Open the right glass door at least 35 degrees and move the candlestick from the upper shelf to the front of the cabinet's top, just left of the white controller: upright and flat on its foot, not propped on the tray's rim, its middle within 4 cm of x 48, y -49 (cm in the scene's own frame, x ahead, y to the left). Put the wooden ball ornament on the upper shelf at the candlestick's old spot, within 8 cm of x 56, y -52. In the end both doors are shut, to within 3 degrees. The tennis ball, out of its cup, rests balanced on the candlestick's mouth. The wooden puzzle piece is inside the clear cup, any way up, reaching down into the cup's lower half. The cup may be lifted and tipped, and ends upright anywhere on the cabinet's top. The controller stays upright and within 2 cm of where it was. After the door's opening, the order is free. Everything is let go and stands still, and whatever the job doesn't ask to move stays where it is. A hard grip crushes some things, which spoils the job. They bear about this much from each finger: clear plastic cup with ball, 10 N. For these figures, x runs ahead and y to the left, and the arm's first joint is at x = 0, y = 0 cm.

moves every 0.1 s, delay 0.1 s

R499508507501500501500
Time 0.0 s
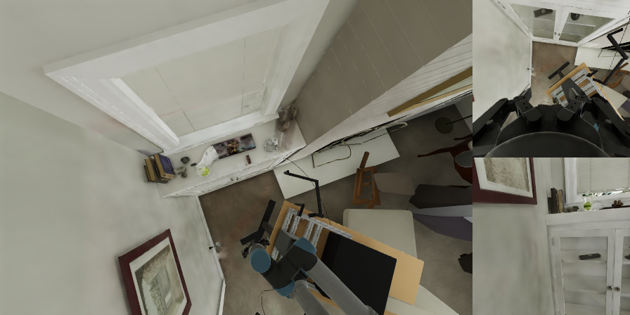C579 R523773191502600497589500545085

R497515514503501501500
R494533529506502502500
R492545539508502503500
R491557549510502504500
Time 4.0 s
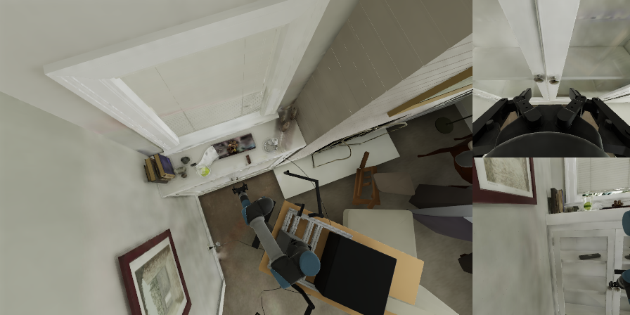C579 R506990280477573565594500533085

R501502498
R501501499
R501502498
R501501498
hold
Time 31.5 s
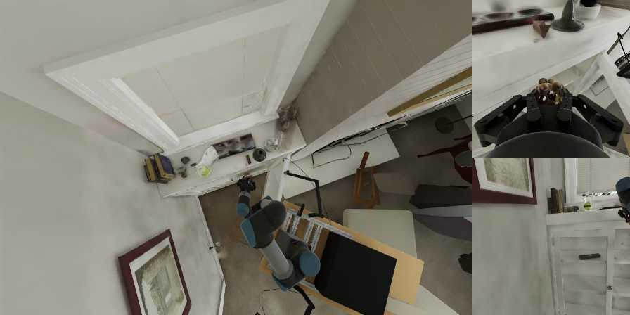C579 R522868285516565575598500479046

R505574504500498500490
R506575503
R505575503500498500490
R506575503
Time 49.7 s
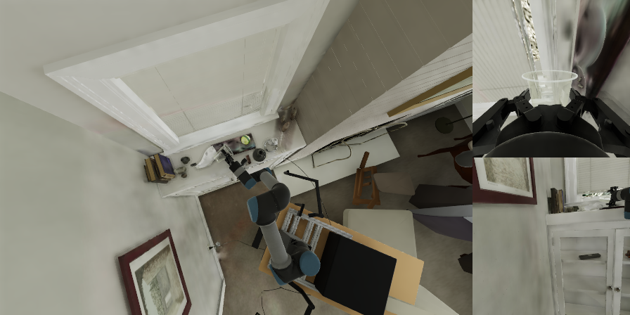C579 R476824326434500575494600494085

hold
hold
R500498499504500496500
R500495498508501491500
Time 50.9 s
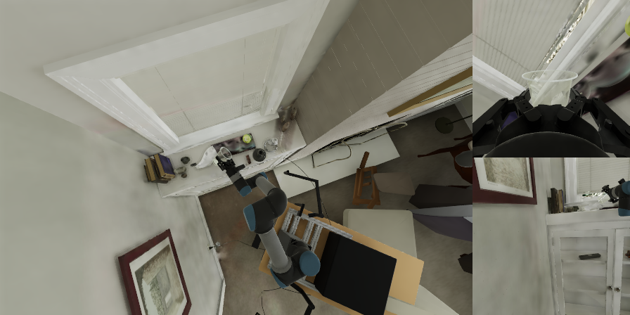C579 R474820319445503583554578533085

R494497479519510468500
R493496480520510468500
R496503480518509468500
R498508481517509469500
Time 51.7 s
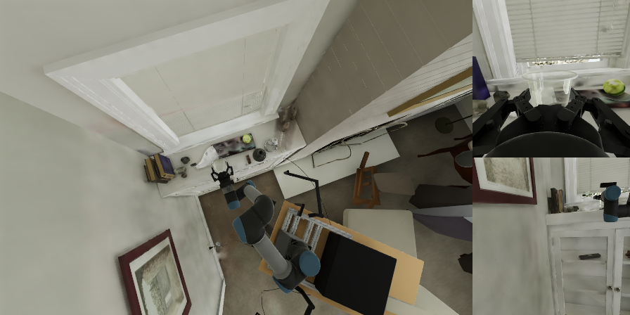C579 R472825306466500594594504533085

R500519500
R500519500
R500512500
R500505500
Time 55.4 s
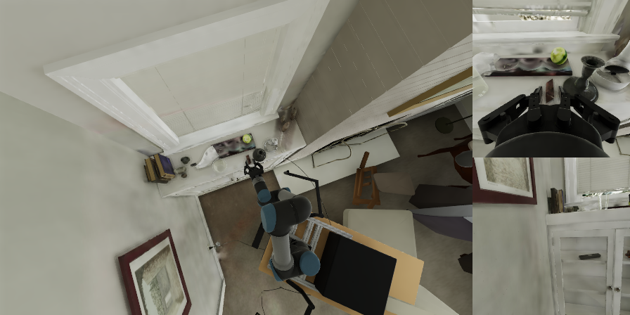C579 R524839312474550583596500529038

R499503500
R499503500
R499503500
R499502499
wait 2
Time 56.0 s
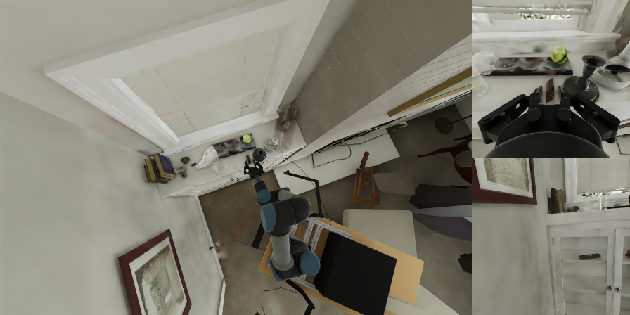C579 R524840312474550582596500529038

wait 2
R500500500500500500462
R500500500500500500462
R500500500500500500463
R500500500500500500477
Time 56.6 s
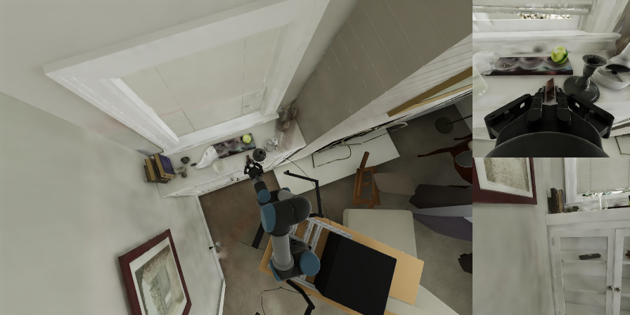C579 R524840312474551582596500529021

R500500500500500500482
R500500500500500500482
R500491500500500499482
R500482500
R498463498494499498490
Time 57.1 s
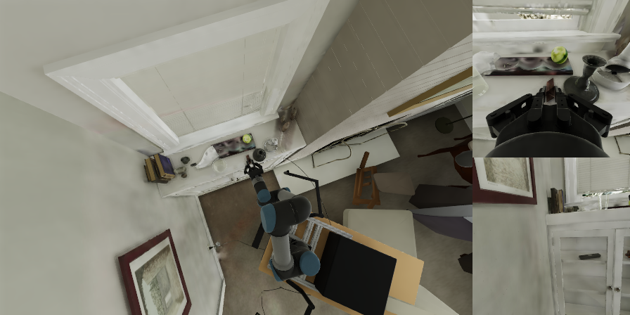C579 R524839312475551582596500529019

R495450497488499496490
R489437495479498493490
R484434494475498491490
R473438493472498491490
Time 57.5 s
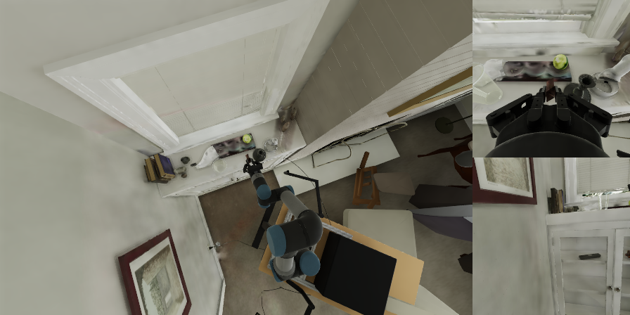C579 R521823310477567571595500531019

R464445492472498490490
R449458492471499490490
R441466491471499490490
R435473491472500490490
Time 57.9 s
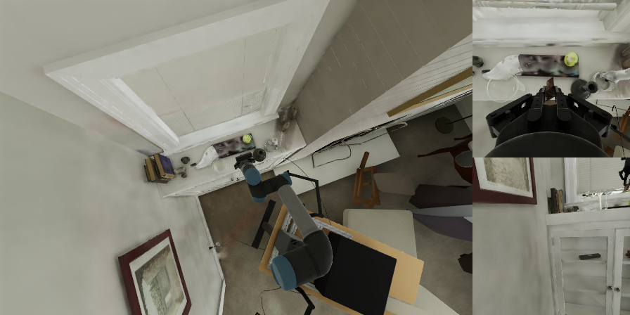C579 R507805308486591540594500533019

R435478490472500490490
R438491488478500492490
R442502486483500494490
R458510488492500497490
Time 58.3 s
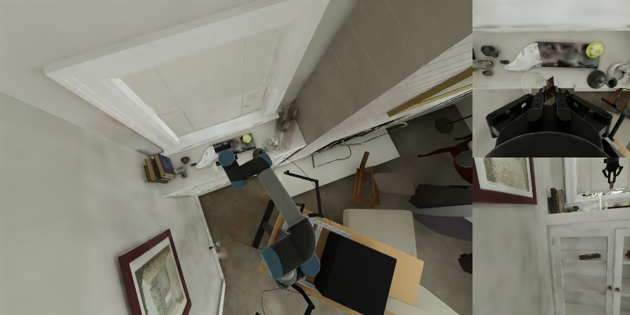C579 R484800304497600509594500533019

R470509491496500499490
R487506495
R494502498
hold
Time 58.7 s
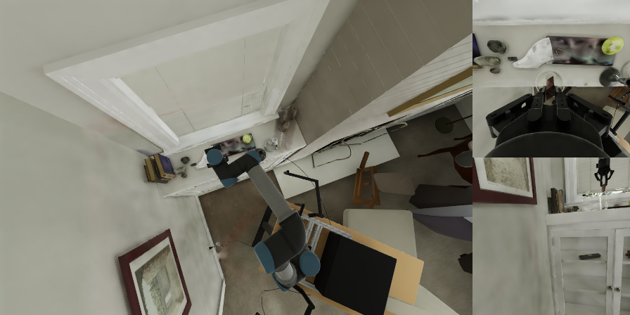C579 R474803301499600503594500533019

hold
R500508501
R500516501
R500528500
R500535500
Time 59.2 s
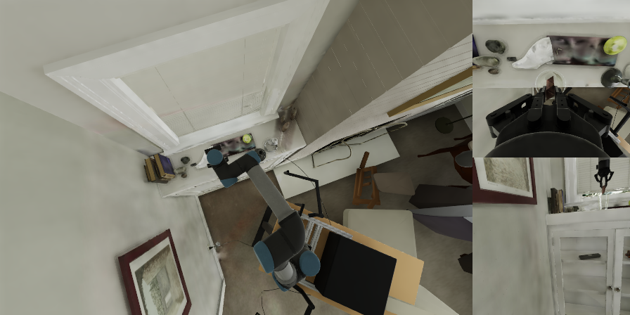C579 R474806301499600503594500533019

R500539499
R500538499
R501532499
R501527499
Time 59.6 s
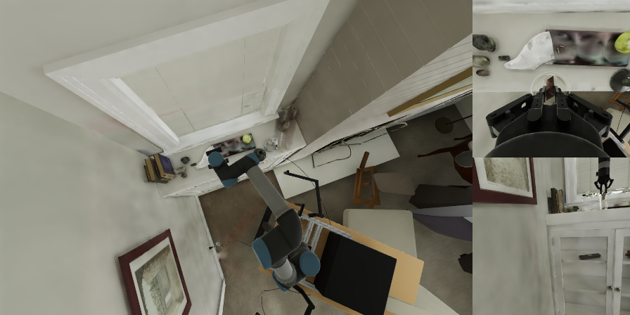C579 R473818301499600504594500533019

R501516499
R501508499
R501502499
R501502499
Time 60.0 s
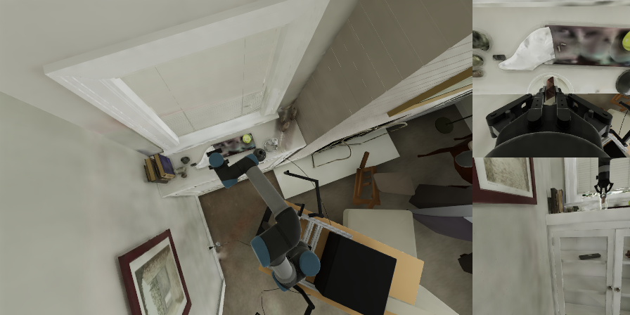C579 R473823301499600504594500533019

hold
hold
hold
R500500500499500500514
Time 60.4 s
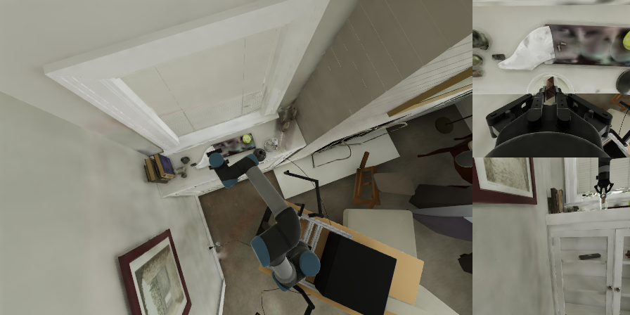C579 R474824301499600503594500533019

R500500500500500500508
R500500500500500500508
hold
R500498500
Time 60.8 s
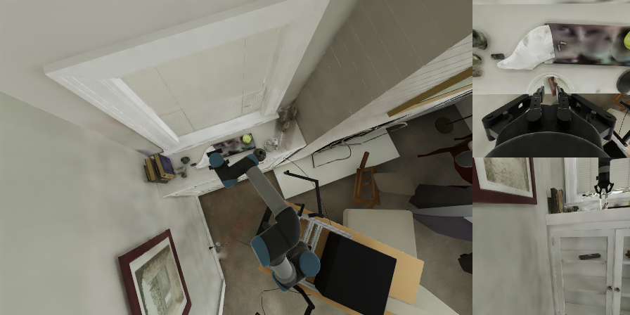C579 R474824301499600503594500533028

R500498501
R500498501
R500498501
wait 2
R500490500
R500482500
R500463501
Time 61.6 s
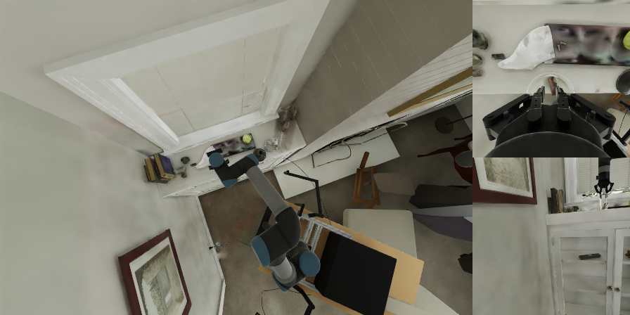C579 R474823301499600503594500533027

R501451502
R516453514503503501500
R530465525505505502500
R545483538508508502540
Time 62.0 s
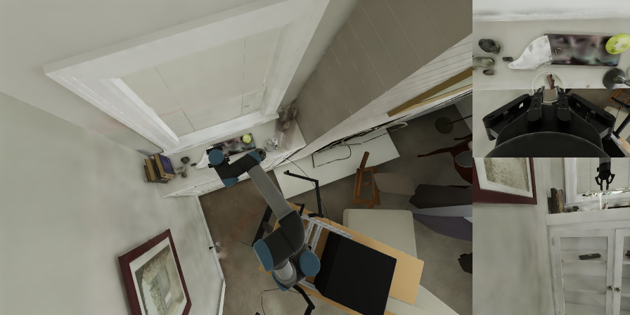C579 R477808303499600504595500531027

R549493543509508502540
R552505547510508502540
R551510548510508502540
R550514548510508502534
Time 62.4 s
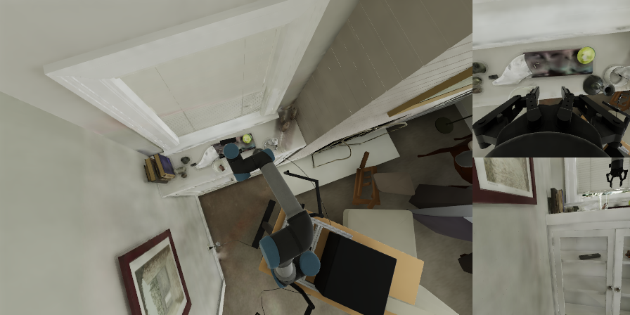C579 R494806319497599516598500522056

R550515548510508501523
R548517545509508501512
R546517543509507501500
R535515532506505501500
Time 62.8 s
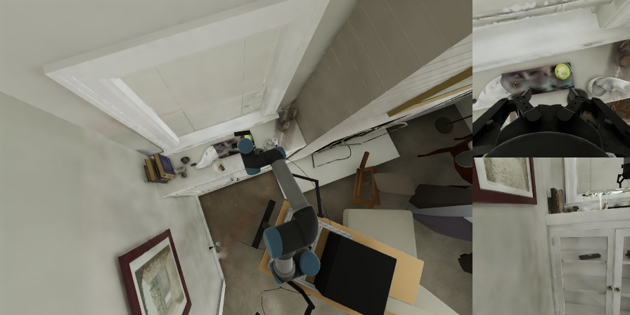C579 R512810336497596529599499512085

R525512522504504501500
R511509509
R505506504
R500505500
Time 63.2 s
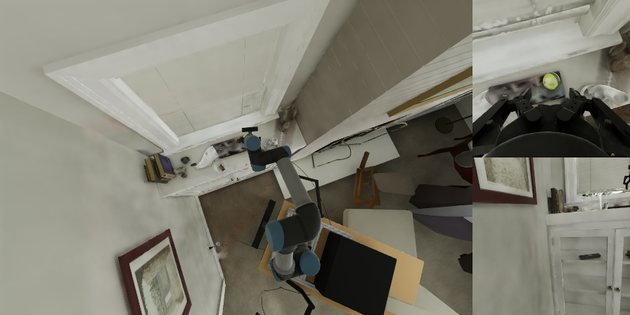C579 R520813344497594534600500507085

R500504499
R500504499
R500504500
R500503500
R500502500
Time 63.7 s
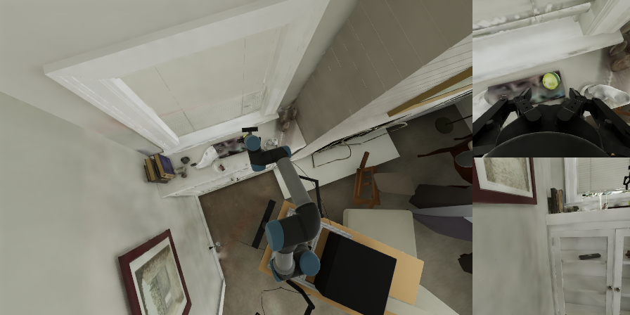C579 R520814344497594534600500507085

hold
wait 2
R500510503
R500519507
R500534513
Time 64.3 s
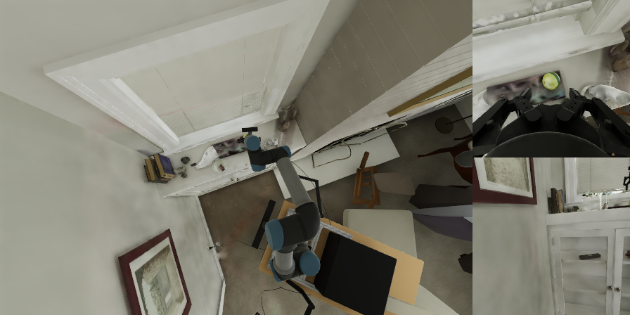C579 R520816344498594534600500507085

R500540516
R499541516
R499536515
R499529512
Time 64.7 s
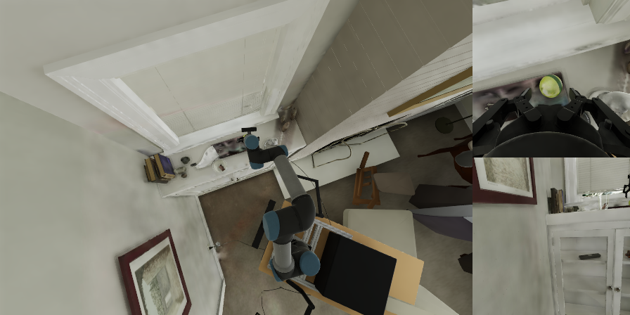C579 R520830349498594533600500507085

R500525511
R500513507
R500505504
R500499502
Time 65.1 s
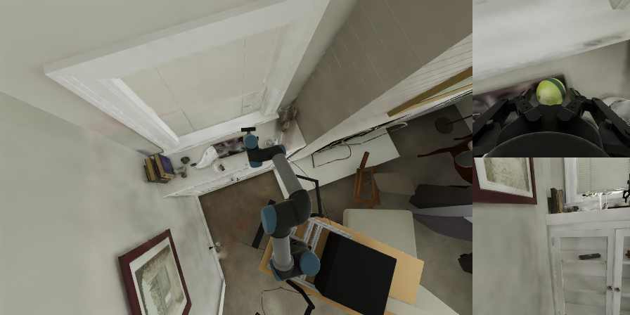C579 R520838352498594533600500507085

hold
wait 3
R500499500500500500460
R500499500500500500460
R500499500500500500460
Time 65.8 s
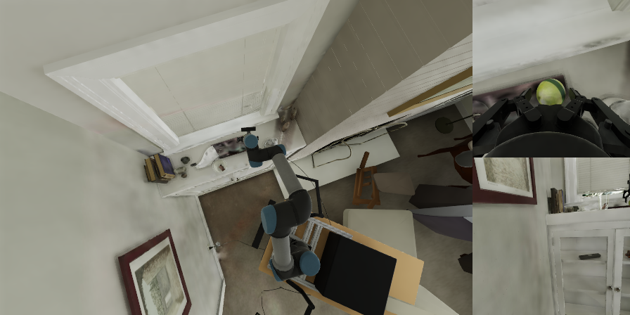C579 R520838352498594534600500507077

R500499500500500500460
R500499500500500500460
R500499500500500500460
R500490500500500500460
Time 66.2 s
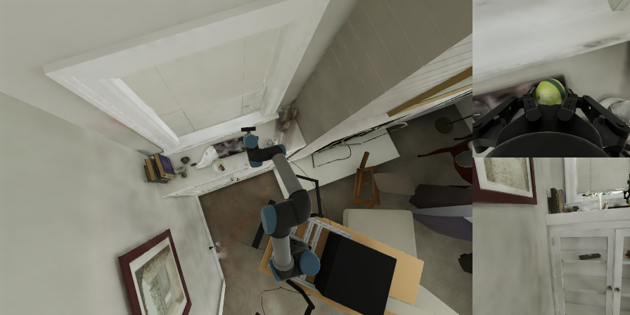C579 R520838353498594533600500507061

R500481500
R501458500
R501441500
R506434494
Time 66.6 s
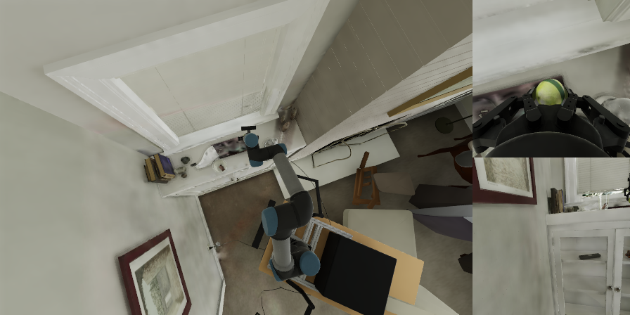C579 R520830352498594533600500507061

R510440488
R520456474
R527467466
R537484453
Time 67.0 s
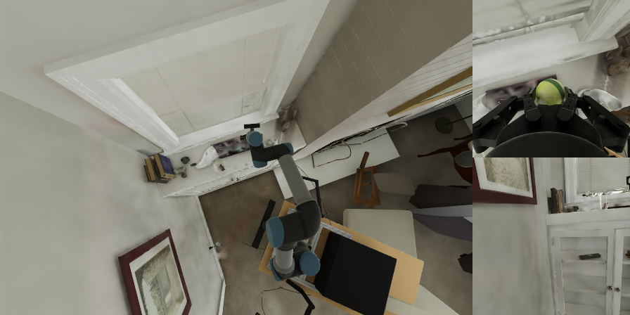C579 R525811346498594533600500507061

R542491447
R538502451
R531505461
R517512478
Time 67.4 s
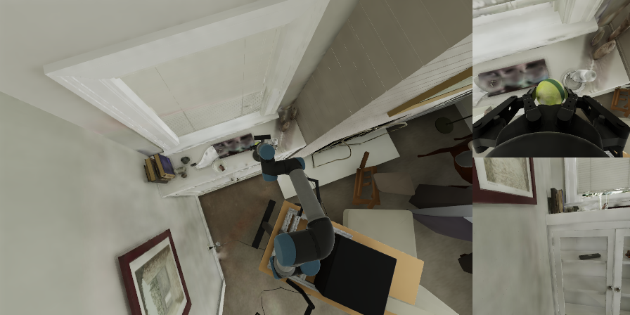C579 R538809329498594533600500507061

R509516488
R502515497
R501513498
R500507499
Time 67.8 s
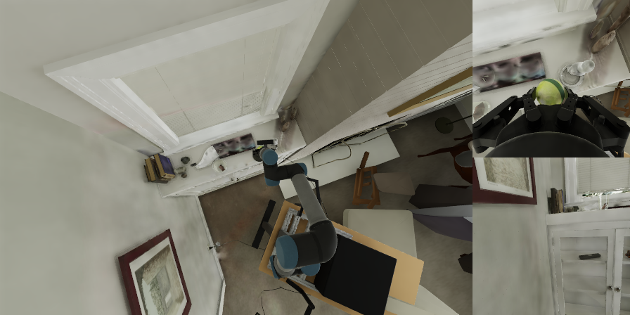C579 R542814325497594534600500507061

R500505499
R500502499
R500502499
R500502499
R500502499
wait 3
R500500499500500500524
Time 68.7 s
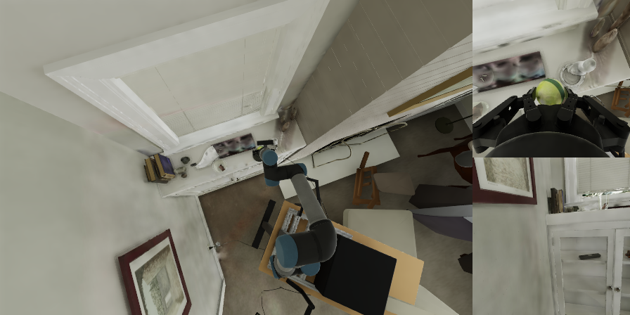C579 R542815325498594534600500507061

R500500499500500500524
R500500499500500500524
R500499500500500500519
R500491497500500500507
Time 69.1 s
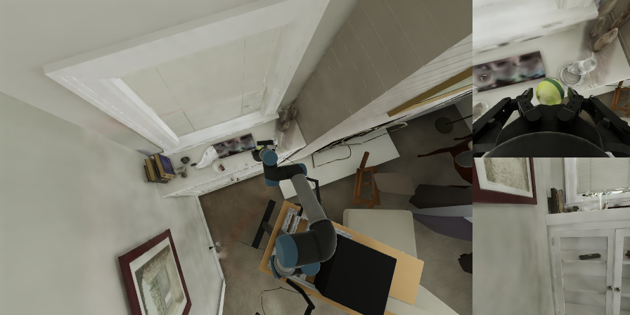C579 R542816325498594533600500507081

R500483494
R501468488501499500500
R500460483502499500500
R497461467511498501500
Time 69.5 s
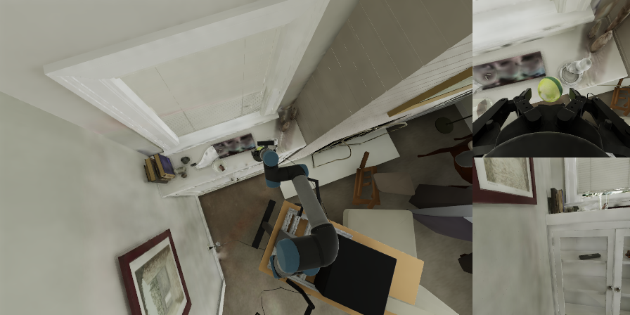C579 R542809322497594534600500507085

R493469455520496502500
R491477443527495503500
R490479443529494504500
R492485454523496503500
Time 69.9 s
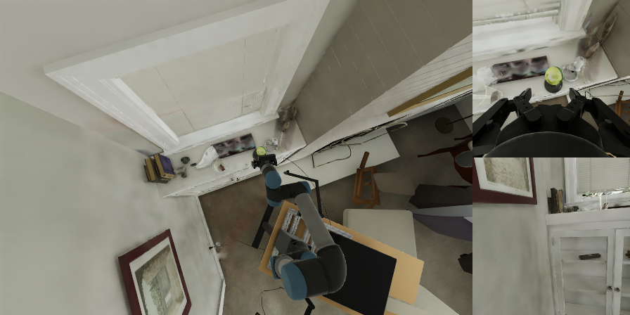C579 R540799306493583555599500512085

R494488468516496502500
R496493486507498501500
R498496494503499500500
R499498500
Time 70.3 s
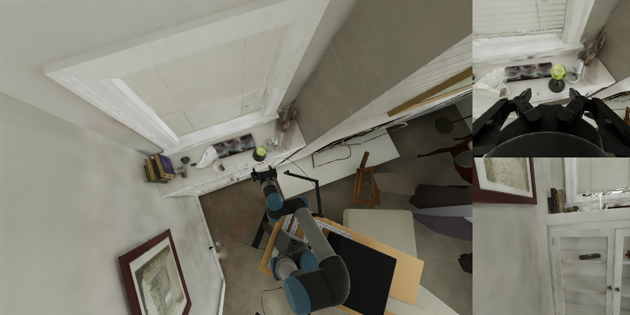C579 R538796295489571569599500516085

hold
hold
hold
hold
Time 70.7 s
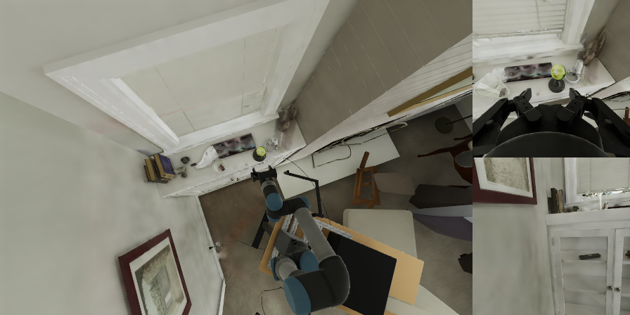C579 R538796295489571569599500516085

hold
hold
hold
hold
